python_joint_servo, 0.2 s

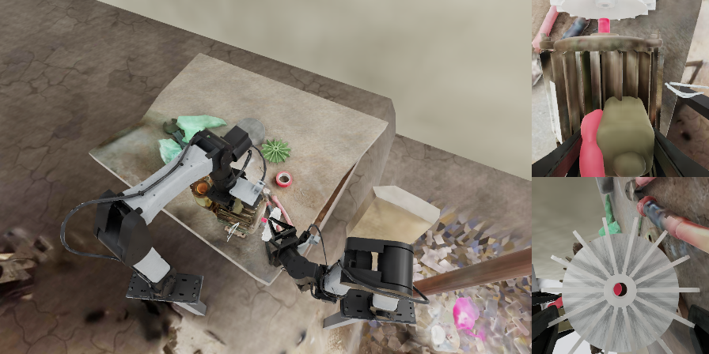R joints 80 104 17 73 42 114, 170 14 77, 78 59 -19, -29 7 -95, 95. L joints -33 92 82 -79 12 77, 222 123 159, -9 -19 -98, -94 35 2, 46. Camera -136 15 966, 48 3 -88, 9 -100 1
right.servo_j([1.403, 1.823, 0.293, 1.267, 0.738, 1.988])
right.gripper.move(0.095)
left.servo_j([-0.574, 1.606, 1.434, -1.370, 0.206, 1.341])
left.gripper.move(0.046)

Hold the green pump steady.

right.servo_j([1.398, 1.850, 0.342, 1.268, 0.741, 1.992])
right.gripper.move(0.089)
left.gripper.move(0.039)
